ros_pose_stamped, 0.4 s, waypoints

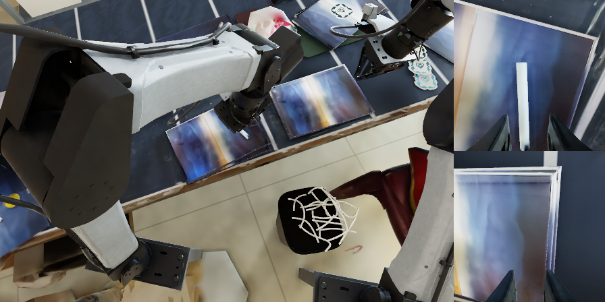R 480 -201 54, -3 30 -95, 47 -84 -28, 22. L 330 71 57, 18 21 -96, 78 -62 1, 29. Camera 58 1 562, 34 15 -93, 17 -98 -9
right_pose: {position: {x: 0.4803, y: -0.2013, z: 0.0537}, orientation: {x: -0.958, y: -0.243, z: -0.024, w: 0.151}}
right_gripper: {position: 0.0219}
left_pose: {position: {x: 0.3303, y: 0.0708, z: 0.0567}, orientation: {x: -0.892, y: -0.431, z: -0.128, w: 0.057}}
left_gripper: {position: 0.0291}

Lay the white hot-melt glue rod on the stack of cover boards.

right_pose: {position: {x: 0.4797, y: -0.2013, z: 0.0535}, orientation: {x: -0.958, y: -0.243, z: -0.023, w: 0.152}}
right_gripper: {position: 0.0211}
left_pose: {position: {x: 0.3252, y: 0.0729, z: 0.0163}, orientation: {x: -0.891, y: -0.433, z: -0.124, w: 0.063}}
left_gripper: {position: 0.0297}
